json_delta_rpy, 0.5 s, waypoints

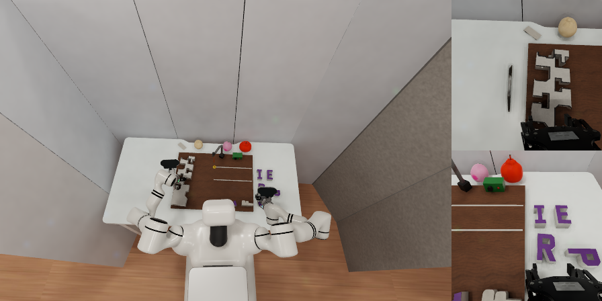R 307 -246 66, 54 -1 -84, -2 -100 0, 59. L 384 266 91, 35 2 -94, 7 -100 0, 61. Camera -140 -18 1452, 48 0 -88, 3 -100 1

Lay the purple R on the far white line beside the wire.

{"right": {"position": {"x": 0.0, "y": -0.4, "z": 0.0}, "rotation": {"roll": 0.0, "pitch": 0.0, "yaw": -0.1}, "grip": 0.96}, "left": {"position": {"x": 1.4, "y": 1.1, "z": 15.7}, "rotation": {"roll": 0.2, "pitch": -0.1, "yaw": -0.1}, "grip": 1.00}}
